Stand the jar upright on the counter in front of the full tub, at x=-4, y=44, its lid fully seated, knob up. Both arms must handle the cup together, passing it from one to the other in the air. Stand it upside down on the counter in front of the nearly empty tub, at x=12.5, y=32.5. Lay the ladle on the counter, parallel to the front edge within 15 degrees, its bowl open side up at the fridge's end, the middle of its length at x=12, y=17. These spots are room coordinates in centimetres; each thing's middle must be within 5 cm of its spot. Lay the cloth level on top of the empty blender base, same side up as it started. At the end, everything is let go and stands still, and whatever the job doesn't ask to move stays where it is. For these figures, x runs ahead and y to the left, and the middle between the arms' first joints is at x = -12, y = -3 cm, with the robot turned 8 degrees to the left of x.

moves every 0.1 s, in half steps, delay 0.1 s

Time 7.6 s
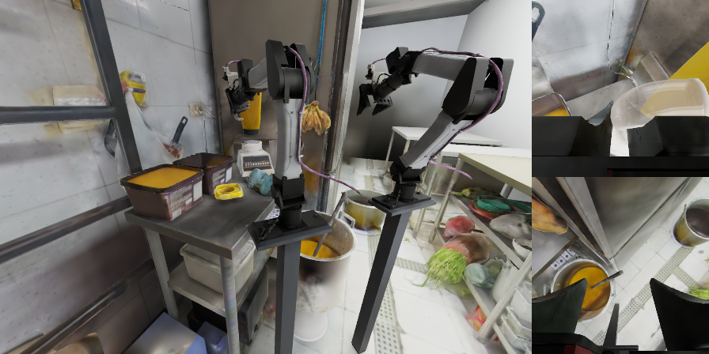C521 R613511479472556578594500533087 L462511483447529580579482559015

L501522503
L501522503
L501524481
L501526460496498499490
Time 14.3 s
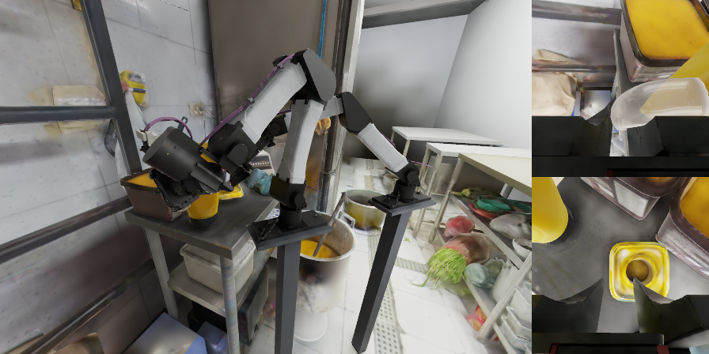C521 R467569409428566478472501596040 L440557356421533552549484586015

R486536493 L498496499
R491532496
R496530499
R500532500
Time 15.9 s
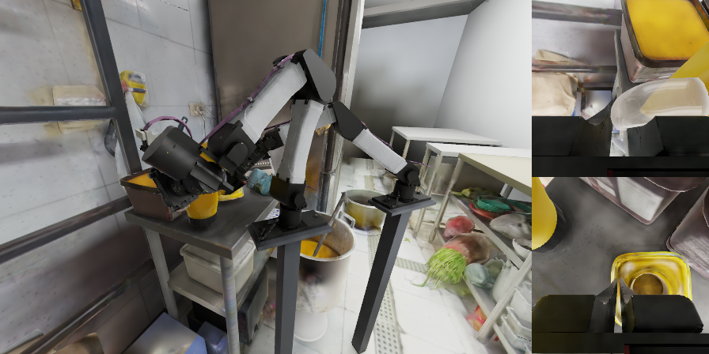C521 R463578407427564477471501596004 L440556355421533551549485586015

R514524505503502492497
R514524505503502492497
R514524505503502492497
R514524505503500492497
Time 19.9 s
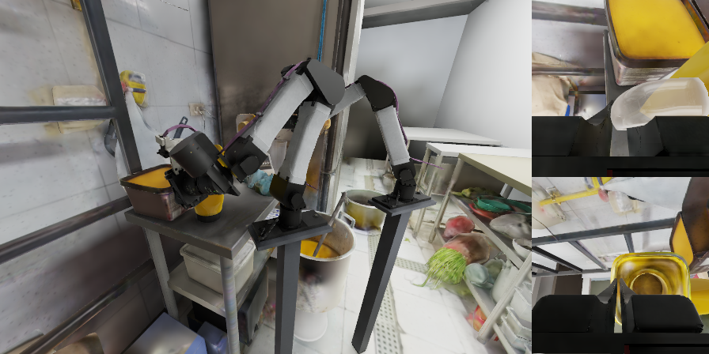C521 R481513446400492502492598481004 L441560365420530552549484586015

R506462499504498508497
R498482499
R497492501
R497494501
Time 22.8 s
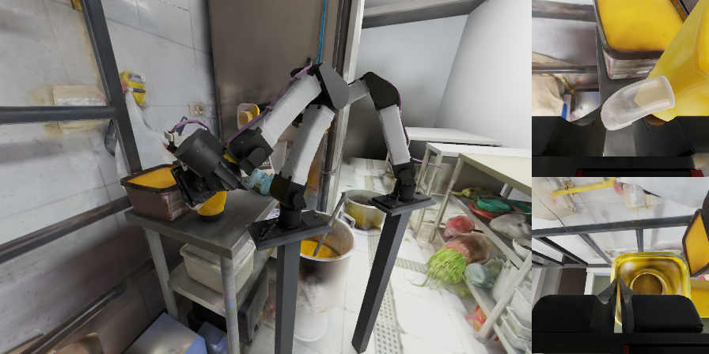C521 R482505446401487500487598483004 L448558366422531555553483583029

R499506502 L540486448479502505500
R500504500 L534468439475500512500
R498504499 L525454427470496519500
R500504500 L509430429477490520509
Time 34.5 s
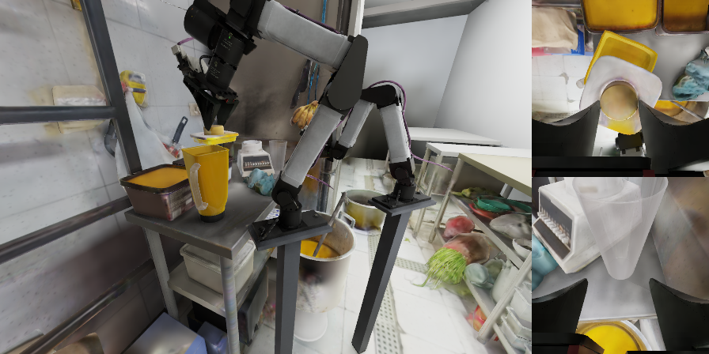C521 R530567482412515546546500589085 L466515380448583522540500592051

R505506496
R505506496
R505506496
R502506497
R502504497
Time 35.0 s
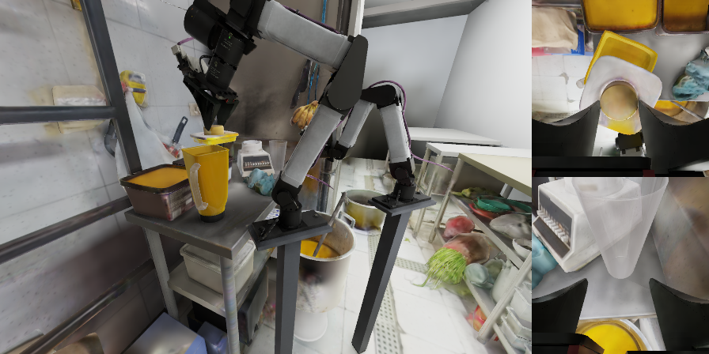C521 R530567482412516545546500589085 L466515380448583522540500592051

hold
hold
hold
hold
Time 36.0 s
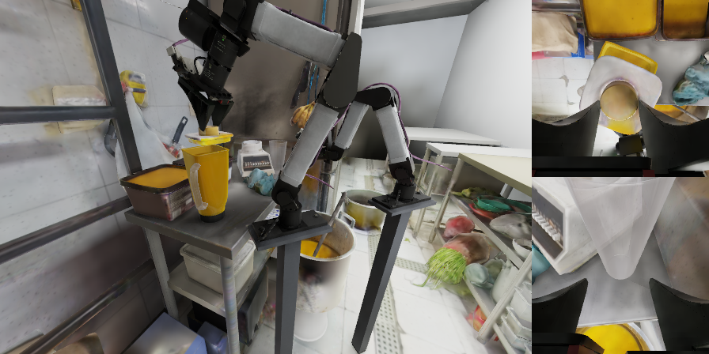C521 R526571484415519548549500587085 L461516381448582523540500591051

R443484541501510506500 L476522510
R444484537501508506500 L486526507
R450482531501506506500 L492528504
R453482526501504506500 L495528504
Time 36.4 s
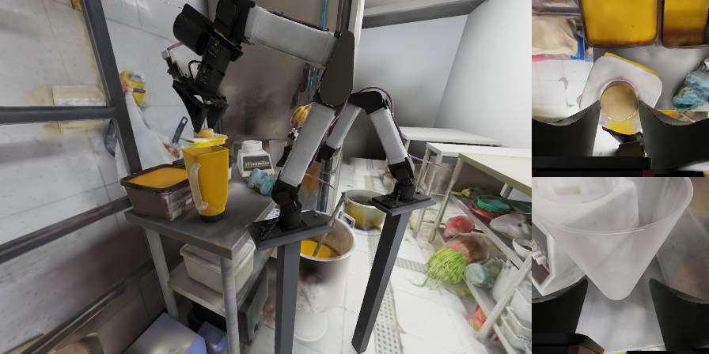C521 R519571490416519551552499585085 L457518383447582523540499592051

R466484518501504506500 L497528505
R476484510503504507500 L498528503
R482486505501504506460 L501526503
R482484505501502506460 L502524501
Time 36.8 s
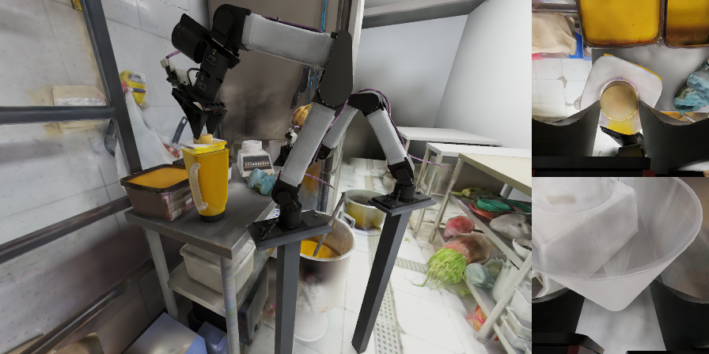C521 R516571492417519552552499585078 L457522383449583523540499592051

R484484506501504506460 L502518501
R482484505501502506460 L502516501
R489478502501502506460 L502512501
R496474499 L502508501
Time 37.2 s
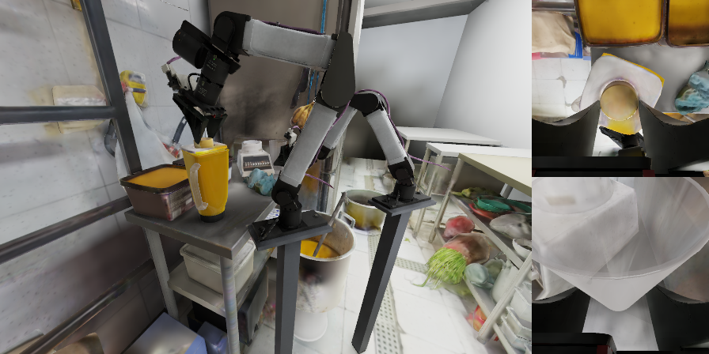C521 R515571492417519552553500585071 L457524383449583523540499592051

R503468495 L501506503
R508460491 L501506503
R512454489 L501506503
R515450488 L501506503
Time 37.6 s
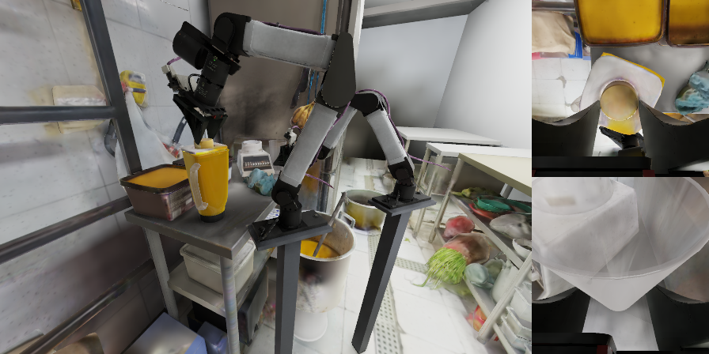C521 R515571492417520552553500585071 L457524383449583523540499592051

R512452489504500505490 L502504501
R509452494506500506490 L502504501
R505452496506500509490
R505452496506500509490
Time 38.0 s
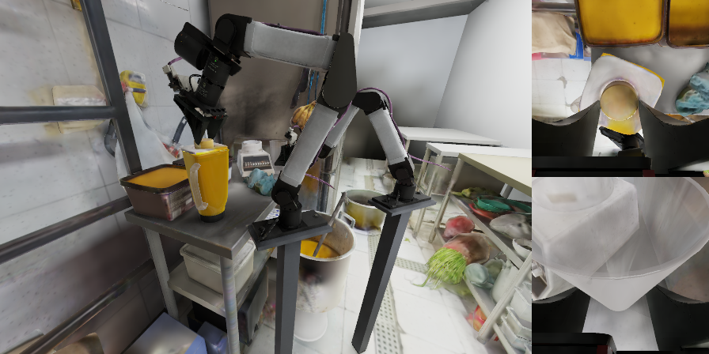C521 R516571491418522552554501584071 L457525383448582523539500592051

R505452496506500509490
R505452496506500509490
R501454498507500507490
R500466500506500506490
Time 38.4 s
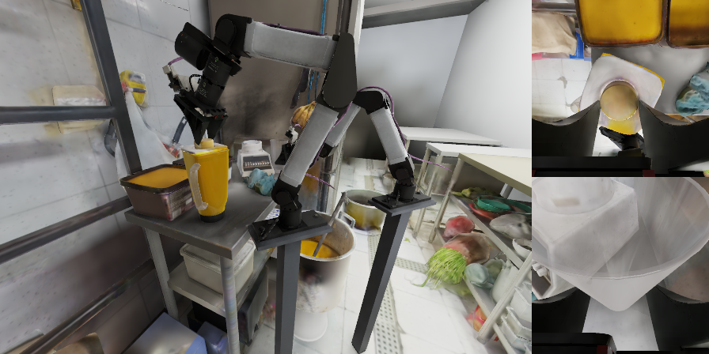C521 R517569490417520552554501584071 L457525383448582522539500592051

R500484500
hold
R503506499
R500504500
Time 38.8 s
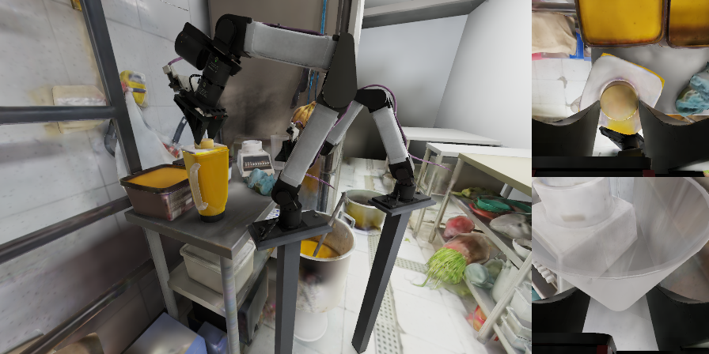C521 R517565490417517553554500584071 L457525383448582522539500592051

hold
hold
R510498475492502504490 L500502500501498498519
R519492450483504510490 L500502500501498498519
R532480418473506518490 L500486500501500498520
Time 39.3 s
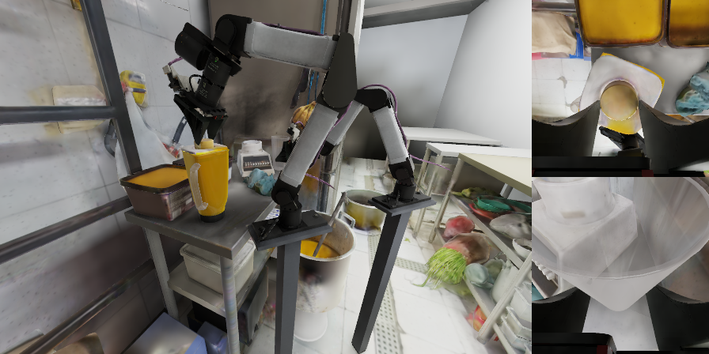C521 R518566488417519553554502584071 L457525383448583522539499592060

R536466401466508525490 L497464501501500503505
R539460396460510531490 L503440509506502506506
R539464399453514534490 L507420519514502512500
R535470415446514534490 L529422539526506515505
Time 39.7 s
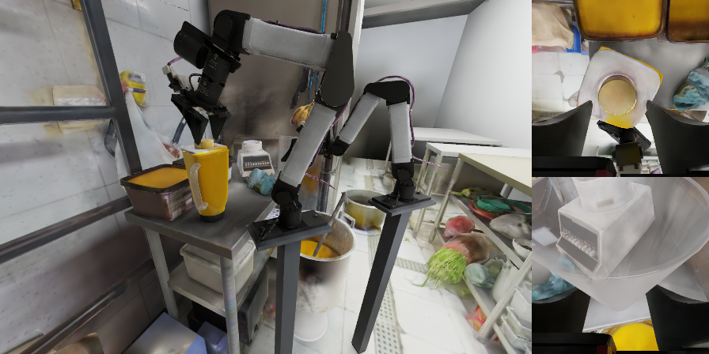C521 R524561471416518552554521581071 L459523383451584522538498593074

R530474431439514533490 L550430558539508514500
R524478451433512535490 L579444575551512510500
R518478459428510536490 L599454586560514507500
R512480460425508536490 L610480591565518496500
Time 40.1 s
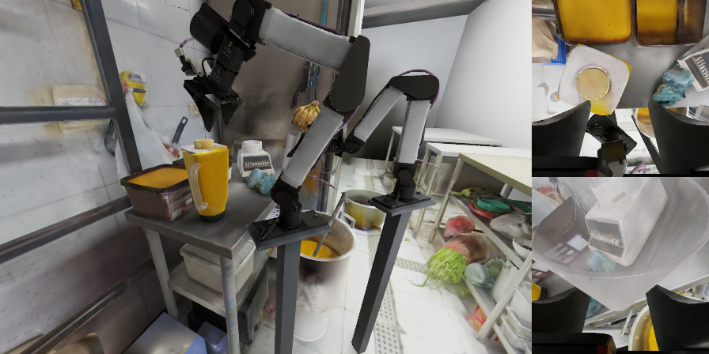C521 R530556459416519551553551568071 L468515391447576538542484589078

R511478459424506538490 L612494592568520485500
R509478458424504538490 L614510589565522472505
R509480455422502537490 L618518587563526463505
R510480453422502537490 L619526578560530454505
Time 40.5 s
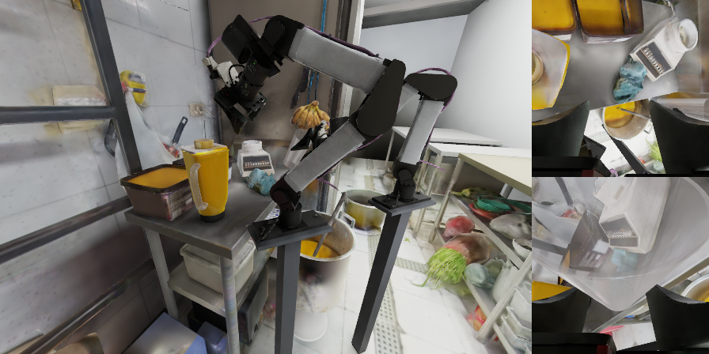C521 R532552453416521549544580541071 L485517404456561566549455575081

R510480453422500537490 L616532571556532446500
R510480453422500537490 L616536561549536441500
R508482452422498537490 L617534552544540438500
R508484452423498535490 L613530540538542436500
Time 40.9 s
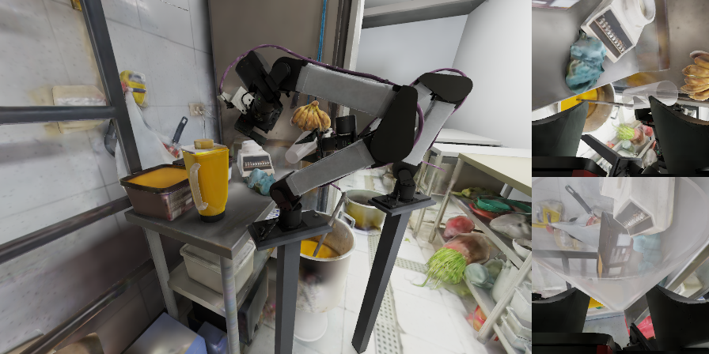C521 R535547447413521545527596508071 L502526415483549586544426551084

R508484452424498533490 L610526531533544438500
R506484458432498529490 L598516520525540445500
R505488465440498525490 L587508510519536450500
R501500477458498513490 L555494504512524467500
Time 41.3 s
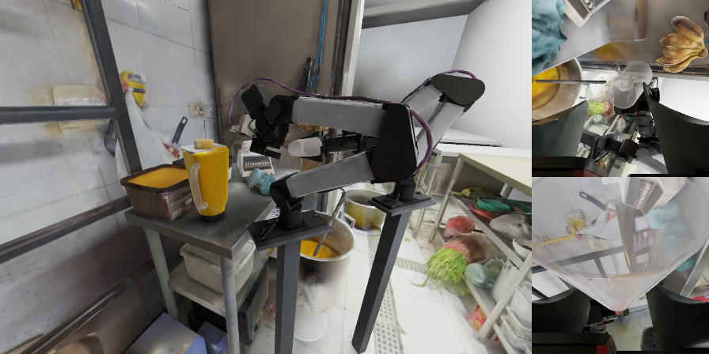C521 R537543441410518540509596475071 L517534421514536592528409531084

R500508486472496505490 L533486498509514480500
R497510491486496500490 L516480498507508493500
R496512492491496499490 L510484500508506498500
R497512493494496498490 L507486500506506502500
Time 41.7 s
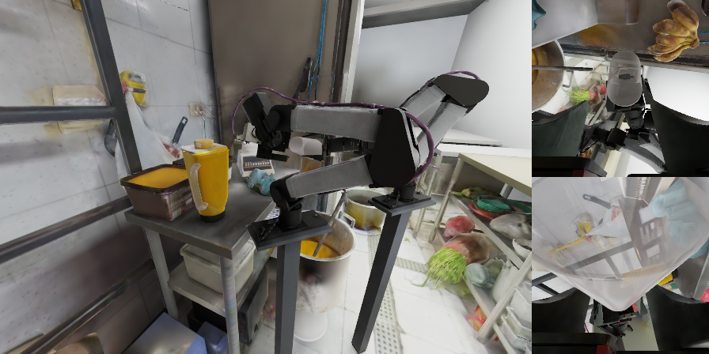C521 R537542440409518538503593463071 L521535421524532592518406528084

R497514493495496497490 L507486497506504502500
R497514493498496496490 L506488499505504503500
R496512495 L503490499505502503500
R498512496 L500492500
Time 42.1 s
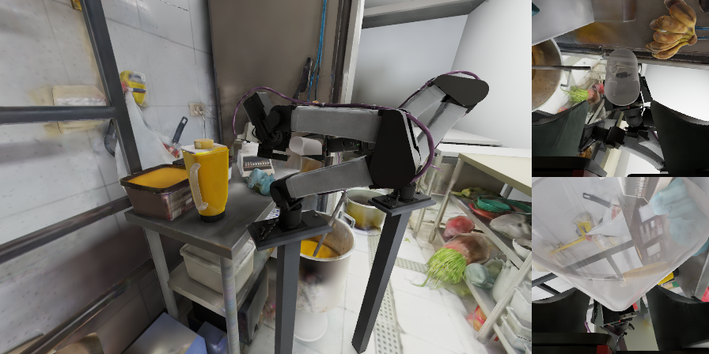C521 R537542439409518537503592462071 L522534421525530592518405526084

R498510499 L500494500
R500508500 L497496501
R500506500 L497496501
L497496501
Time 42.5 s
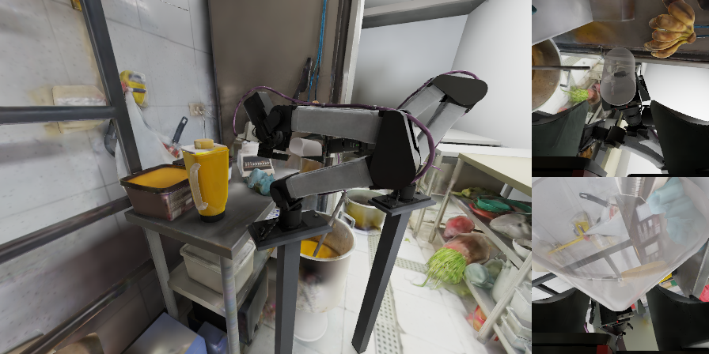C521 R537543439409520536504592461071 L523534421526529592518405525084

hold
hold
hold
hold
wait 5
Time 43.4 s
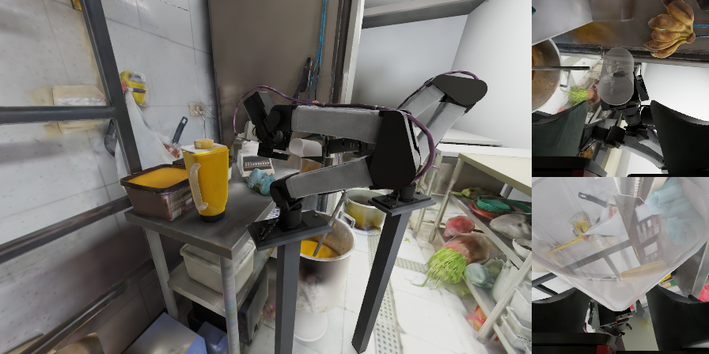C521 R537543438409520536505592461071 L523533421526529592519405525084

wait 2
L507508507
L514514515500502500500
L523528523496500495500
L524548528489496488500
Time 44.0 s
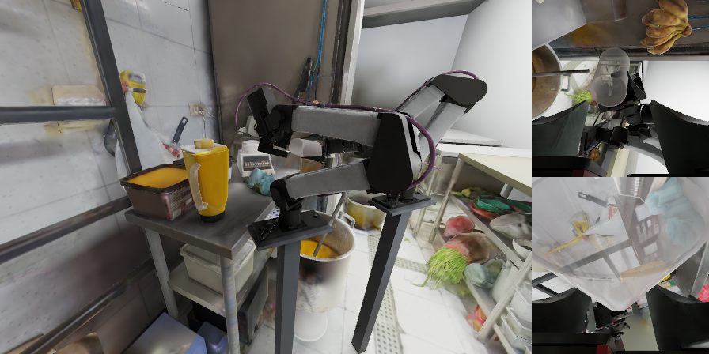C521 R537543438409520536505592461071 L524531422528525593526405518084

L523556535486492485500
L518556538484488484500
L512554539483484486500
R498496496 L512556539481484485500
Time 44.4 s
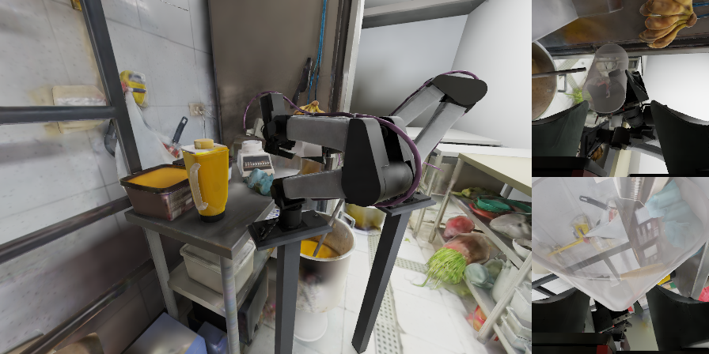C521 R537544440410521539504592462071 L530533428531523592527405515085

R492492483498490503490 L516552533482488483500
R487488472498484506490 L519550525482492483500
R485484461498478506490 L518546512482496483500
R481480453497474508490 L518540502484500484500
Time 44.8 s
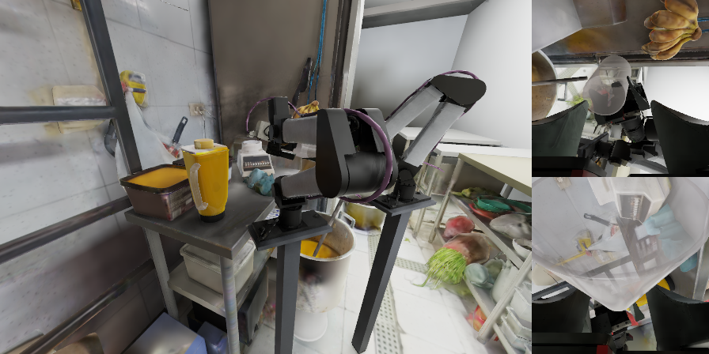C521 R539546445415523547504592462071 L531536434524524594526405518085

R480474448498472511490 L517536497487504484500
R480474448498472511490 L518534495488506485500
R480474448496470509490 L518534495487506487460
R478474447496470509490 L519534493487506487460
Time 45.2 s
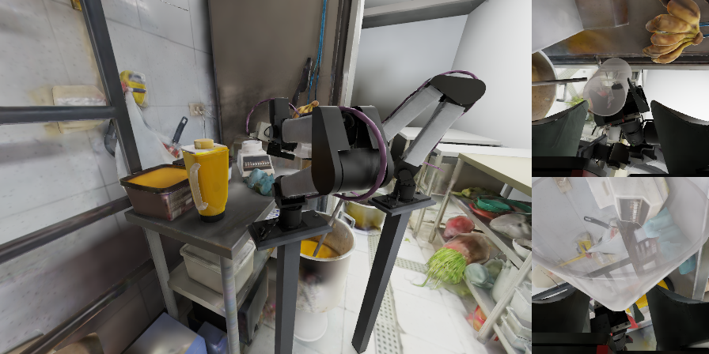C521 R540547446416523548504592462071 L530537434523525594524405519077

R478474447498470511490 L520530492490508486460
R478474444498468511490 L523518491493510488460
R479476442496468509490 L526512491495512487461
R476470443498468511490 L522520488491510489480
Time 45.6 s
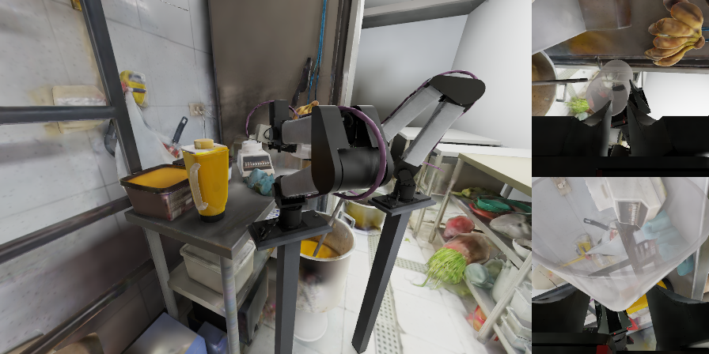C521 R540548446416525549505592461071 L530537435522525594522405520010

R475460447500470514490 L517528490488508492500
R475458447500470514490 L517528490490508493500
R475460447500470514490 L517528490490508493500
R475460447500470514490 L517528490490508493500
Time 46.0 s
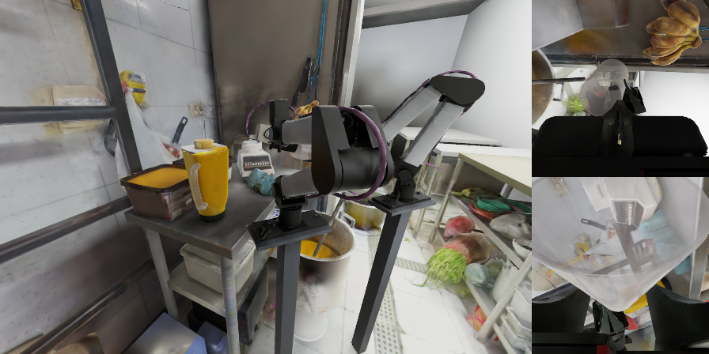C521 R540549446416526548505592460071 L530537435523524594521404520000

R475460447501470513490 L517528490489510495500
R475460447501470513490 L517528490489510495500
R475460447501470513490 L517528490489510495500
R475460447501470513490 L517528490489508495500
R475460447501470513490 L517528490489508495500
R475460447501470513490 L517528490489508495500
R475458447501470513490 L517528490489508495500
R475458447500470514490 L517528490489508495500
R475458447500470514490 L517526490491508496500
R476458450500470514490 L517526490491508496500
R476458450500470514490 L517526490491508496500
R475458447501470513490 L517526490491508496500
R475458447503470514490 L513524485491508496500
R476458450503470514490 L509522480491508496500
R476458450503470514490 L503518473491510496500
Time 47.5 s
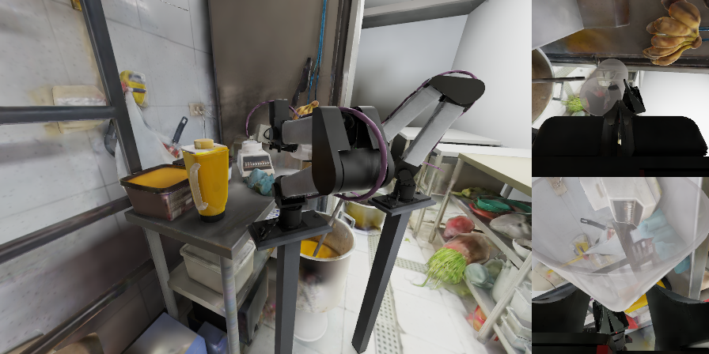C521 R540549445416526547506591460071 L530537434523525594520404520000

R478458454503474514490 L499516470491510496500
R479458459503476514490 L494512469494508498500
R482460469503480514490 L490508469496506502500
R487464477502484511490 L487508469497504505514
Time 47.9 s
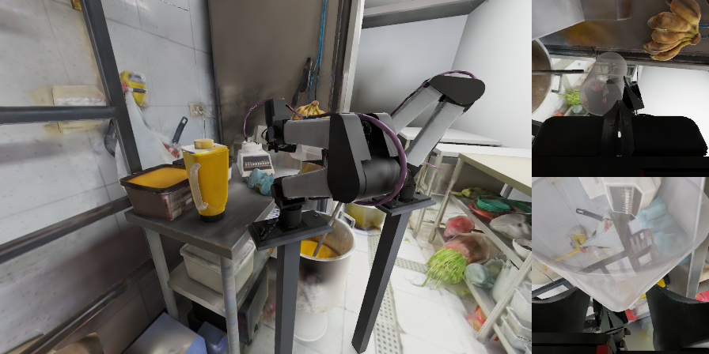C521 R539548441412525541507591460071 L530536430527526593517404522000

R490470486502490508490 L481510470496502507505
R494474498502498508490 L479510474497500508500
R497476508501502506490 L482500476500502507500
R500484514501506503490 L487496479502504508506
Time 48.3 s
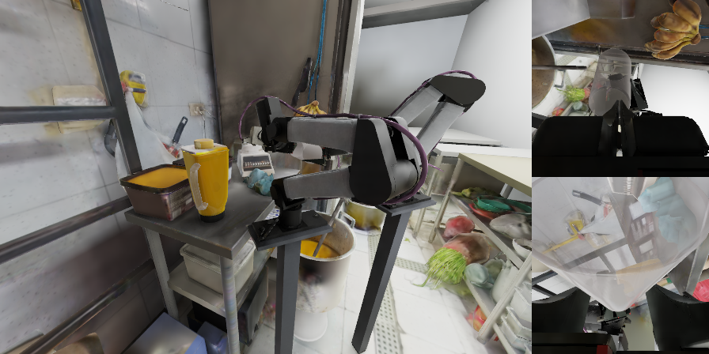C521 R537545437408521533507592461071 L527537426527528592515404525001

R502496518500510500490 L491496482503504509506
R505512521498512496490 L496498488503504507540
R507520522497512493490 L497498493503504507540
R508520524497514493490 L499498497501502506540
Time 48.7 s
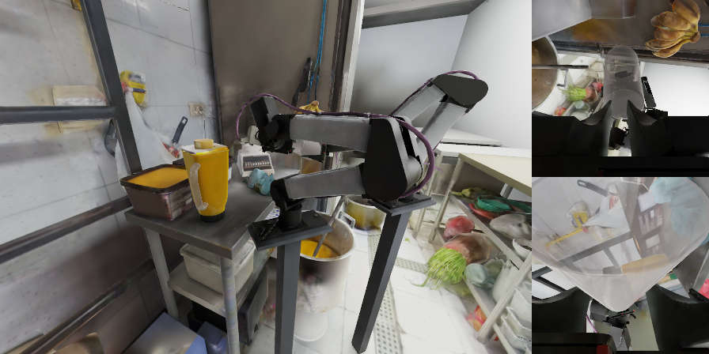C521 R536541436406517531505592462071 L525536423528528592517404524030

R509520523497512493490 L497500498499500504540
R507518522499512494490 L496500499499498504537
R508516517498510496490 L496498499499498504518
R505514513498508496490 L494498501
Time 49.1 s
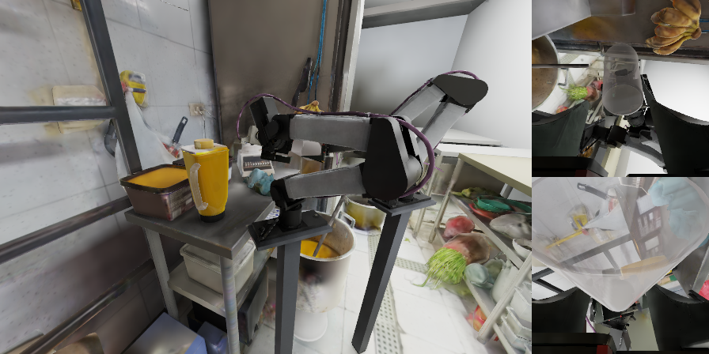C521 R536542437407518533505592462071 L526536423529528592518404523084

R504514508 L494498501
R504514505 L494502501
R503512502 L494502501
R503512499 L497502501
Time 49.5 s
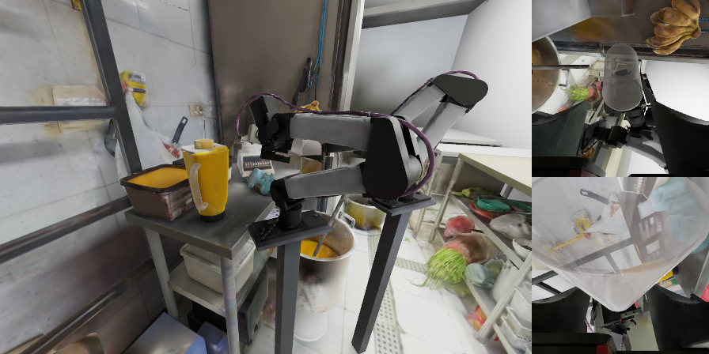C521 R536542438408519535504592461071 L525536423528528592519405523086

R501512498
R501512498
R502510497
R502506497
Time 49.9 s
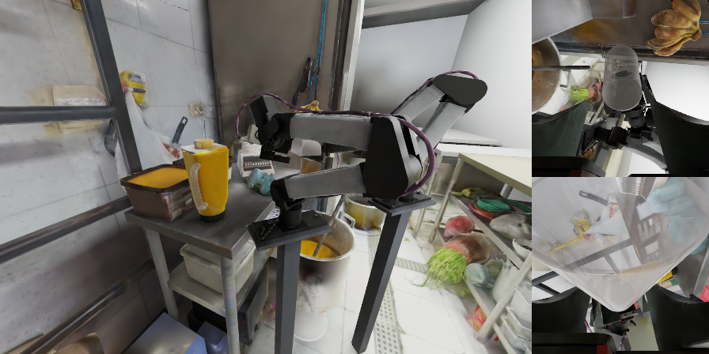C521 R536543438409519535504592461071 L525536423527528592519405524086

R501504498
R501502498
hold
hold
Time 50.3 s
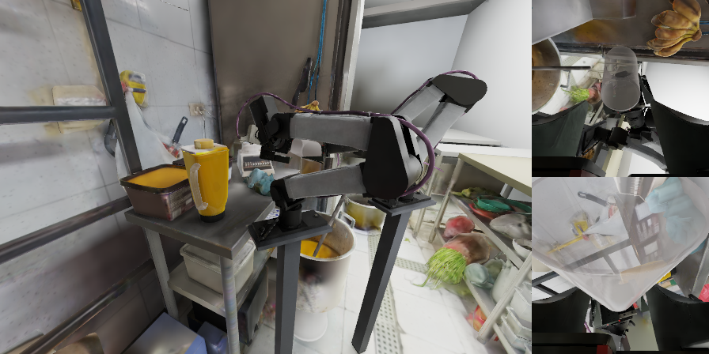C521 R536543438409520535505592461071 L525536423527529592519405524086

hold
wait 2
L502498504
L506498506
L510498509
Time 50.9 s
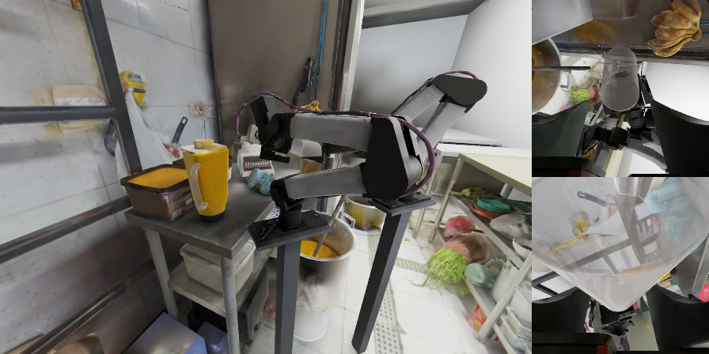C521 R536544438409520535505592461071 L525536423527529592520405524086

L510498514500498500500
L509502516
L508508517497494498500
L507514519497492498500
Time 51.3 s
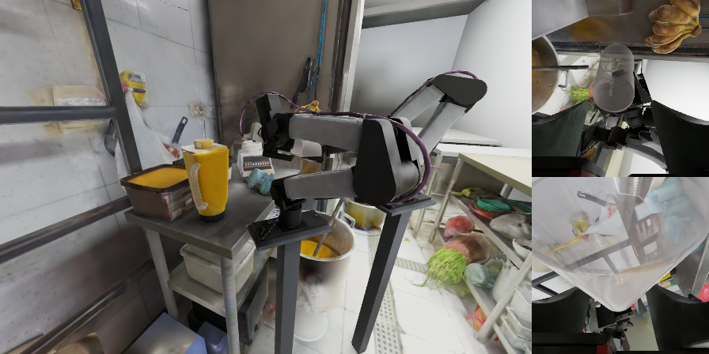C521 R536544438409520535505592461071 L528535425529528592521405522086

L504520519497492498500
L503528521495492497500
L505532521493494496500
R499500494 L508538520492496494500
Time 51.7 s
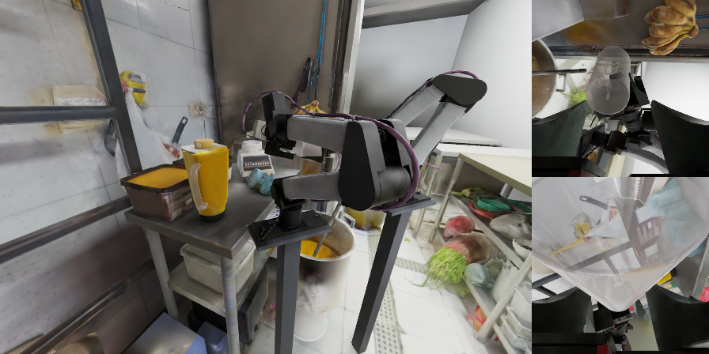C521 R537544440410520538504592461071 L529534427526526593522405520086

R498498489 L513540521490498493500
R494496484502492501490 L515542520488500492500
R493494478501488503490 L518542520490500491500
R489492473501484503490 L520542516490502491500
